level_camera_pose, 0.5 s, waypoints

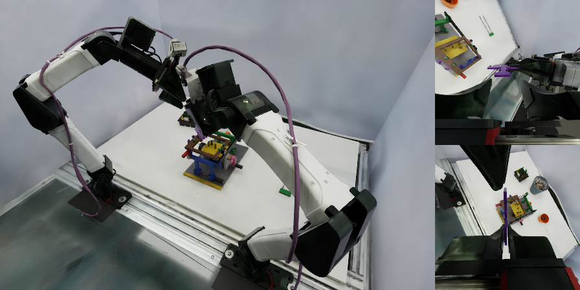R -44 358 528, -42 48 77, 80 -22 56, 6. L -109 311 593, 86 50 -14, 28 -68 -68, 71. Camera 692, -1 63 77, 100 1 0
R489589382458548577580478556006 L473578398586550486528432432071

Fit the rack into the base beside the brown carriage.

R489589382458548577580478556000 L476581399585551487531432434072
